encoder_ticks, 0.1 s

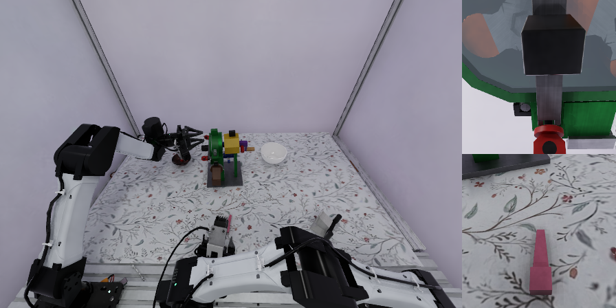R joints 89 155 124 -81 62 115, 151 42 38, 87 -18 -46, -21 -98 -1, 47. L joints -11 138 87 53 70 90, 514 148 167, 17 -99 0, 1 0 -100, 39. Camera -74 2 598, 74 3 -67, 2 -100 -2
3064,3811,3463,1121,2757,3362,47,1928,3619,3041,2652,2847,3068,39

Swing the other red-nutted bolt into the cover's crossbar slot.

3064,3811,3463,1121,2757,3362,48,1912,3631,3051,2645,2814,3063,38
